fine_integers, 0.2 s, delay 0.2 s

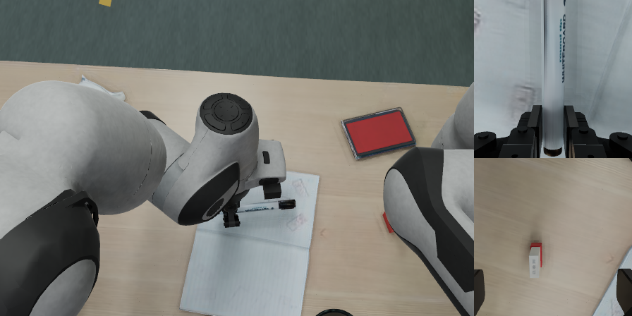R 361 -254 245, 0 0 -100, -37 93 0, 85. L 396 42 53, -1 0 -100, -97 -23 1, 14. Camera 21 -21 1037, 43 6 -90, 13 -99 0
36060,-25392,24496,-5886,30827,55,8493,39640,4166,5297,24592,-19488,-112,1410

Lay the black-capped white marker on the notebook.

36042,-25376,24491,-5890,30826,54,8500,40768,3687,3058,24537,-19669,-15,0
